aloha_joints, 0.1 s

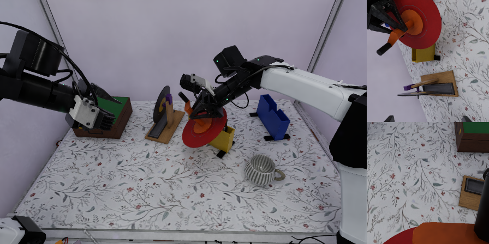R joints 38 114 113 -51 -35 -40, 344 -14 247, 2 76 -65, 100 -1 1, 20. L joints -33 66 83 -58 19 93, 234 188 341, 41 -65 -64, -54 40 -74, 55. Camera -166 -6 654, 76 3 -65, 3 -100 -2
[-0.571, 1.155, 1.444, -1.018, 0.332, 1.619, 0.58, 0.661, 1.993, 1.972, -0.890, -0.612, -0.703, 0.21]

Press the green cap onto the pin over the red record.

[-0.570, 1.153, 1.443, -1.015, 0.324, 1.614, 0.59, 0.658, 1.903, 1.898, -0.705, -0.372, -1.119, 0.00]
